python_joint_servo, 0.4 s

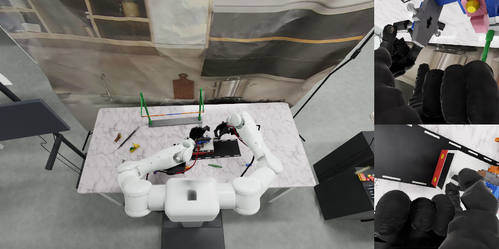R joints -44 -49 47 -77 -14 1 70, 456 -184 160, -63 57 -54, -66 -3 75, 16, tips 7 -149 194, -5 -160 184, -12 -132 120, 20 -127 119, 24 -145 107. L joints 50 -61 -15 -105 22 38 7, 448 -118 212, 4 -86 -50, 100 5 0, 48, tips -26 128 213, -16 181 199, -15 134 118, 3 130 110, 11 131 104. Camera -185 2 1382, 52 1 -85, -2 -100 -2
right.servo_j([-0.774, -0.851, 0.816, -1.346, -0.252, 0.021, 1.218])
right.gripper.move(0.016)
right.move_thumb(0.007, -0.149, 0.194)
right.move_index(-0.005, -0.160, 0.184)
right.move_middle(-0.012, -0.132, 0.120)
right.move_ring(0.020, -0.127, 0.119)
right.move_little(0.024, -0.145, 0.107)
left.servo_j([0.870, -1.070, -0.266, -1.830, 0.391, 0.666, 0.119])
left.gripper.move(0.048)
left.move_thumb(-0.026, 0.128, 0.213)
left.move_index(-0.016, 0.181, 0.199)
left.move_middle(-0.015, 0.134, 0.118)
left.move_ring(0.003, 0.130, 0.110)
left.move_little(0.011, 0.131, 0.104)

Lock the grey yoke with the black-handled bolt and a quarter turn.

right.gripper.move(0.000)
right.move_thumb(0.006, -0.149, 0.194)
left.servo_j([0.890, -1.081, -0.259, -1.790, 0.396, 0.638, 0.151])
left.gripper.move(0.034)
left.move_thumb(-0.018, 0.135, 0.210)
left.move_index(-0.011, 0.174, 0.196)
left.move_ring(0.003, 0.130, 0.109)
